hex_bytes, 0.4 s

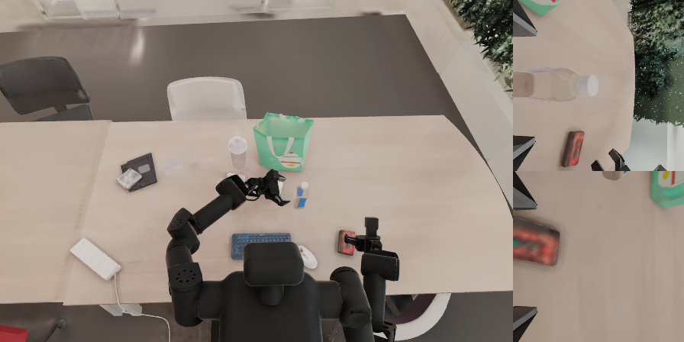R 466 1308 445, 2 78 63, 100 -2 -1, 107. L 164 1246 631, 89 43 12, 13 0 -99, 107. Camera 1414, 1 86 51, 100 -1 0

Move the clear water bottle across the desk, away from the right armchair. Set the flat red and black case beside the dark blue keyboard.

6587058EC6B87519A6000800800800800800800000
